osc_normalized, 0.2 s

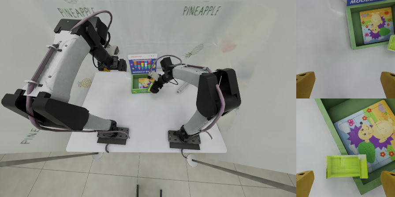R 338 -21 103, 18 54 -82, 95 -33 -1, 85. L 304 201 277, 37 -7 -93, -3 -100 7, 82. Camera -72 -8 624, 49 3 -87, 6 -100 -1

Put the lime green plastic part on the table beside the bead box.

[0.009, 0.030, -0.079, -0.001, -0.001, 0.004, -0.83, 0.000, 0.000, 0.000, 0.000, 0.000, 0.000, -0.74]
